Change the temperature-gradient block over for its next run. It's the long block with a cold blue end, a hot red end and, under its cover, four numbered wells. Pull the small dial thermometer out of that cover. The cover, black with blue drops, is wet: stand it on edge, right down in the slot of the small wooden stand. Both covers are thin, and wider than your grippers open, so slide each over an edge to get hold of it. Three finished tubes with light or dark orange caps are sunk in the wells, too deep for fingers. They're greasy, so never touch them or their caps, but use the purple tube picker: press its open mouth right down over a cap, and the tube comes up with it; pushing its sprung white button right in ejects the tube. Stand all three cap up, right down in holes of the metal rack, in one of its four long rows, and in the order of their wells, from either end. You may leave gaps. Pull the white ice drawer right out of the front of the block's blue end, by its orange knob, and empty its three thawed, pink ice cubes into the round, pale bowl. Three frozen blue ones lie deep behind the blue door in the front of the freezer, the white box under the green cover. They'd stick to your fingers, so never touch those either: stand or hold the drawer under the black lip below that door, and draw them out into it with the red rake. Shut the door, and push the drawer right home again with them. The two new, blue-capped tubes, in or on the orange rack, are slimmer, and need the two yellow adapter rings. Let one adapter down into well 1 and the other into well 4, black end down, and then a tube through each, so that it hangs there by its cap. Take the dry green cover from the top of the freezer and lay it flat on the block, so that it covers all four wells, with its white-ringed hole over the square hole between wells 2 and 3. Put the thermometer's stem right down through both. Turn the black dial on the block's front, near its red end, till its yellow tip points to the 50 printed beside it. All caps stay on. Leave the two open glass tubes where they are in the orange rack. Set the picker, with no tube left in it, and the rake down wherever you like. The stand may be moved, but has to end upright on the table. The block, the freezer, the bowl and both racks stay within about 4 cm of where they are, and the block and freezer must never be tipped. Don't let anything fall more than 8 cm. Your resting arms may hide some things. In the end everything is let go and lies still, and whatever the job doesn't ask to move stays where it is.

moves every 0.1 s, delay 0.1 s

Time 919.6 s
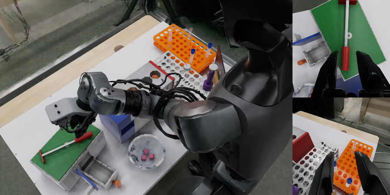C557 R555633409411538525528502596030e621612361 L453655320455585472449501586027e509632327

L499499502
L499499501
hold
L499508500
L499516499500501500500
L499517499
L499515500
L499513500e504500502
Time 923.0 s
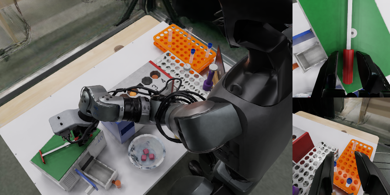C557 R555633409411538525528502596030e621612361 L453667319458587474450502587027e511635325

L501501501500501500472
L501501500500500500486
L500501500500500500487
L500501500500500500487
L500486500
L500472500
L498472490498502504490
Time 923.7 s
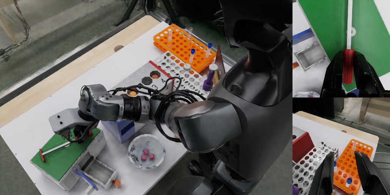C557 R555633409411538525528502596030e621612361 L453665320458587475451502587014e511635325

L497482479495505508490
L495494471494509512490
L492497473495514516490
L492497476496517517490
L492494482497518517490
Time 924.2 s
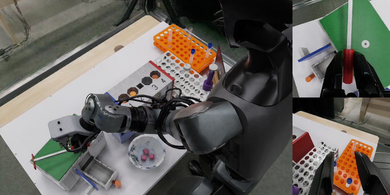C557 R555633409411538525528502596030e621612361 L452662310445580474461503592014e512639319

L494492486499520515490
L496492489499521514490
L500492490499521512490
L503493491499522510490
L507493492500522508490
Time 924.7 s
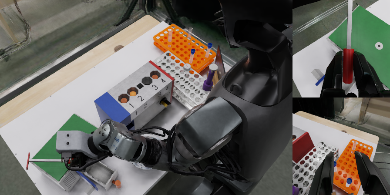C557 R555633409411538525528502596030e621612361 L452661302427567490490503599014e518646299

L511494491499522506490
L517496492499521502490
L521497491498521500490
L527500492497520495490e514480452
L531502491496518492490e512476455
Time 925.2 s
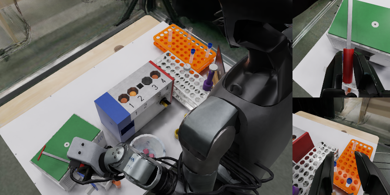C557 R555633409411538525528502596030e621612361 L459662298427566514524506597014e525643278

L534504493496516489490
L536507492496514487490
L537509489494512485490
L535509487494509485490e504481479
L525506489495505489490e502482481
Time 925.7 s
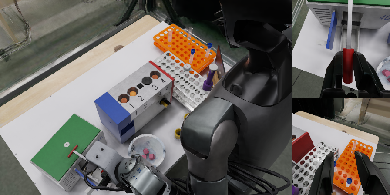C557 R555633409411538525528502596030e621612361 L475666297447581526549503587014e529636265

L517510489496503492490
L512513493498501494490
L509514489496501496490
L502513488496499499490e502485488
L498512488496498500490e501485488
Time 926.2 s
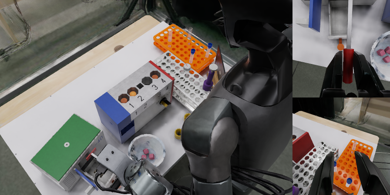C557 R555633409411538525528502596030e621612361 L483671296461588528555499583015e530631261

L495510490497498501490
L494508491498498502490
L495507489498498502490
L495507488497498503490
L495507489497498503490
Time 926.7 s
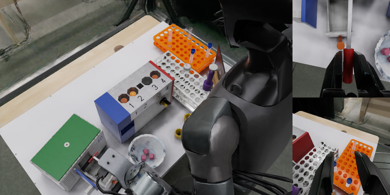C557 R555633409411538525528502596030e621612361 L483676296462588528555498583015e530628258

L495504489497498502490
L495501489497498502490
L496499489497498502490
L495498490497498502490
L496498490497498502490
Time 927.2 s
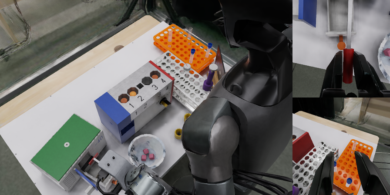C557 R555633409411538525528502596030e621612361 L483677296462588528555498583015e530629258

L496498490497498502490
L495498490497498502490
L495498490497498502490
L495498490497498502490
L496498489497498502490
L496498490497498502490
L496498490497498502490
L496498490497498502490
L496498490498499502490
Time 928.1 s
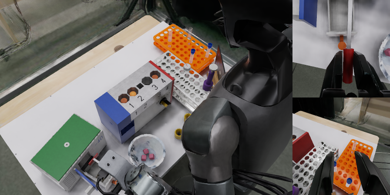C557 R555633409411538525528502596030e621612361 L483677296462588527555499583015e530629259

L496498491498499502490
L495497492498499503490
L494497493498498503490
L495497493498498503490
L495498493498499502490
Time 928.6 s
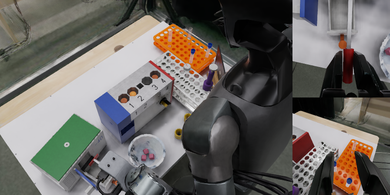C557 R555633409411538525528502596030e621612361 L483678295462588527555499584015e531628258

L496497494
L496498493
L496498493
L496498494
L496498493498499502490
L496498494
L496498494
L496498493
L496498494
L496498494
L496498493
L496498494
L496498494
L496498493
L496498494
L496498494
L496498493
L496498494
L496498494
L496498493498499502490
L496498494
L496498494
L496498493
L496498494
L496498494
L496498493
L493497494498498502490
L490497494498498502490
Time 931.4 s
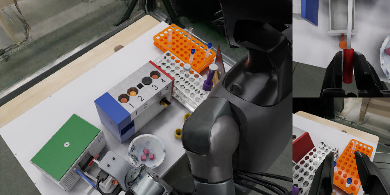C557 R555633409411538525528502596030e621612361 L483677295461588527555499584015e530628258

L490497494498498502490
L491498494498498501490
L490497494498497501490
L491497494498497501490
L495498493
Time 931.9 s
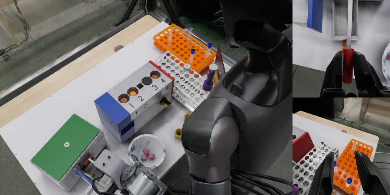C557 R555633409411538525528502596030e621612361 L480677295460588525554500584015e528630259

L496498493
L496498494
L497498494
L496498494
L497498494
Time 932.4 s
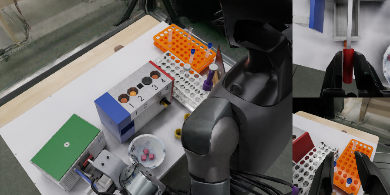C557 R555633409411538525528502596030e621612361 L480677295460588525553500585015e528630260

L497498494
L497498494
L497498494
L497498494
L497498495
L498499497
L498499499
L498499499
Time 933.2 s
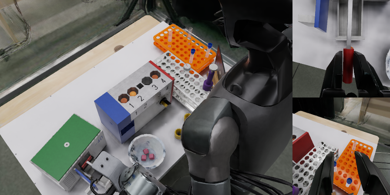C557 R555633409411538525528502596030e621612361 L479676294459588523552502585015e528630259

hold
L498500501
L498501504501501499490
L497502505
L497502505
L496502505
L495501504
L497501502
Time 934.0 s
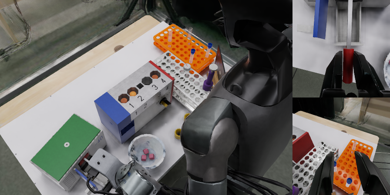C557 R555633409411538525528502596030e621612361 L477676296459588525553501585015e525631261

L497502502
L495501503
L496501503
hold
Le497496497
